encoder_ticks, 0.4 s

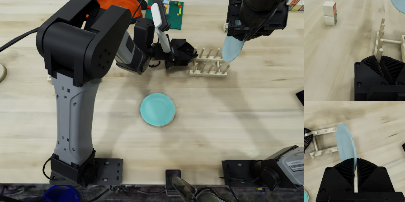R joints 27 95 92 -78 27 35, 331 -174 201, 33 -33 -88, -22 -94 27, 4. L joints -23 132 60 49 56 18, 398 -87 41, 16 -96 -21, -99 -17 3, 7. Camera 22 57 530, 36 1 -93, 1 -100 -1
2356,3124,3097,1155,2353,2450,4,1789,3545,2732,2603,2686,2256,7

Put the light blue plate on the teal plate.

2382,3026,3018,1224,2141,2505,0,1793,3543,2732,2601,2683,2253,0
